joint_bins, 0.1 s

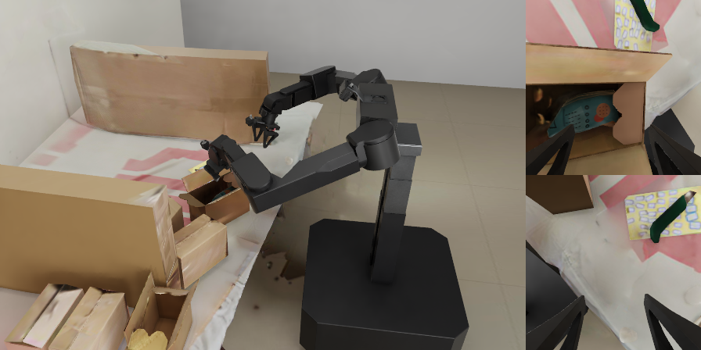R joints -56 58 67 -111 -71 -7 70, 415 -228 187, 26 23 -94, 69 -73 1, 62. L joints 71 -21 -79 79 89 17 -68, 518 12 186, 6 -39 -92, -60 -75 28, 78. Camera 144 1502 1220, 12 -82 -56, -99 -15 0

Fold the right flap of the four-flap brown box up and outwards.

128 128 128 128 128 128 128 158 126 129 129 127 131 128 128 204
